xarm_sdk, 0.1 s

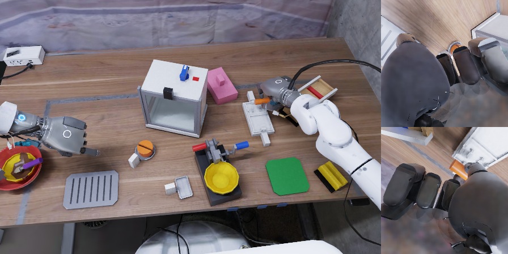R 631 -281 74, 28 -1 -96, -96 4 -28, 15, tips -29 -145 245, -28 -170 247, -8 -135 152, 11 -139 143, 32 -146 135. L 461 313 126, 25 3 -97, 1 -100 -3, 57, tips -26 134 243, -25 200 243, 0 141 147, 18 145 139, 35 150 128. Camera 36 32 885, 53 -5 -84, -10 -100 0
right.set_servo_cartesian([630.7, -280.7, 74.3, -164.0, 0.3, -92.4])
right.set_gripper_position(130)
right.move_thumb(-28.9, -145.2, 245.3)
right.move_index(-28.4, -170.3, 247.4)
right.move_middle(-8.5, -135.2, 151.7)
right.move_ring(11.0, -138.6, 142.8)
right.move_little(32.4, -145.6, 135.1)
left.set_servo_cartesian([461.0, 313.4, 126.0, -178.4, -14.8, 0.1])
left.set_gripper_position(508)
left.move_thumb(-26.2, 133.7, 243.5)
left.move_index(-25.1, 200.1, 242.6)
left.move_middle(0.2, 141.4, 146.7)
left.move_ring(17.7, 144.8, 139.0)
left.move_little(35.5, 150.3, 128.5)

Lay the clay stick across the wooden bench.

right.set_servo_cartesian([630.7, -308.0, 110.5, -166.3, 2.0, -103.1])
right.set_gripper_position(0)
right.move_thumb(-29.1, -144.9, 245.4)
right.move_index(-28.3, -170.1, 247.4)
right.move_middle(-8.5, -135.3, 151.6)
right.move_little(32.3, -145.7, 135.0)
left.set_servo_cartesian([461.1, 313.4, 126.1, -178.4, -14.8, 0.1])
left.set_gripper_position(535)
left.move_thumb(-26.2, 133.9, 243.5)
left.move_index(-25.1, 200.0, 242.6)
left.move_ring(17.7, 144.9, 138.9)
